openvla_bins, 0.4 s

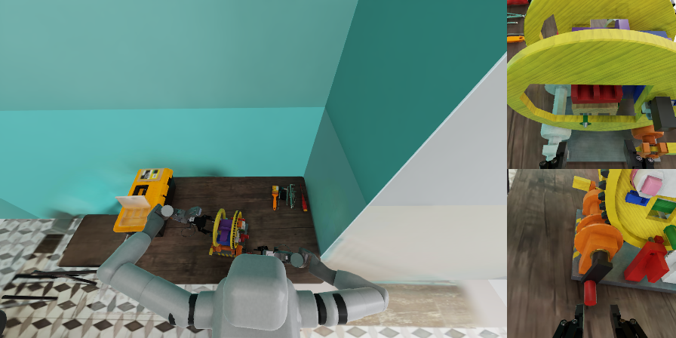R 12 478 1082, -84 12 53, 13 -90 41, 29. L -239 324 1088, 81 42 41, -10 79 -60, 63. Camera 1192, -1 -64 -77

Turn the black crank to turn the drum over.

120 131 132 108 126 130 106 128 128 128 128 128 128 227
